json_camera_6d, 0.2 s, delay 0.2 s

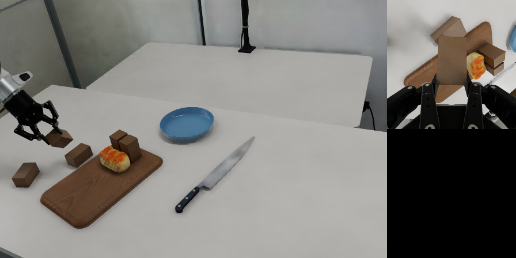R -433 23 1132, 61 72 33, 76 -66 1, 46. Camera 738, -12 -82 -56
{"arm": {"position": [-0.433, 0.023, 1.132], "rotation": [-0.228, -0.244, 0.943, 0.755, -0.655, 0.014], "gripper": 0.046}}

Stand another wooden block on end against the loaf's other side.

{"arm": {"position": [-0.349, 0.038, 1.052], "rotation": [-0.287, 0.262, 0.921, 0.666, -0.636, 0.388], "gripper": 0.006}}
